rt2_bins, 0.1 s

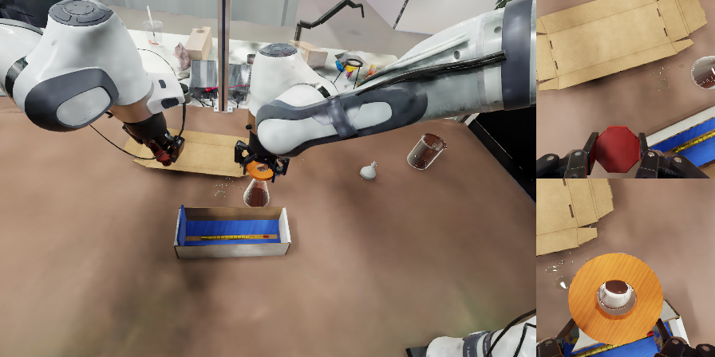R 473 -91 158, 1 -1 -100, -33 -94 1, 77. L 481 148 228, 23 -11 -97, -42 -91 0, 44. Camera 3 2 717, 63 -16 -76, -9 -99 13

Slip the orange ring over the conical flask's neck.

0 127 128 127 125 121 128 144 128 128 128 128 128 128 242
